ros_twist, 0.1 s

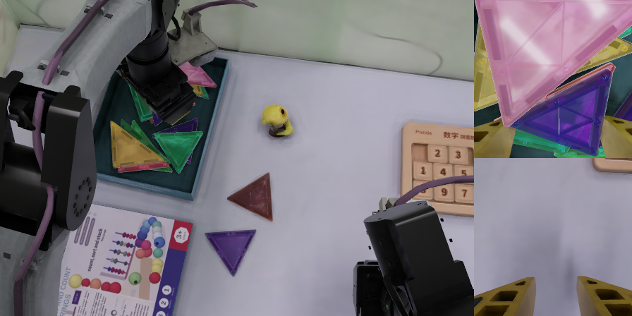R 183 -160 127, 34 3 -94, 9 -100 0, 30. L 437 160 25, -4 1 -100, -66 -75 2, 61. Camera 56 -2 817, 35 4 -94, 11 -99 0

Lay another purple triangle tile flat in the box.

right_twist: {linear: {x: 0.000, y: 0.000, z: 0.000}, angular: {x: 0.00, y: 0.00, z: 0.00}}
right_gripper: {position: 0.030}
left_twist: {linear: {x: -0.003, y: 0.001, z: 0.000}, angular: {x: 0.02, y: 0.03, z: -0.01}}
left_gripper: {position: 0.054}
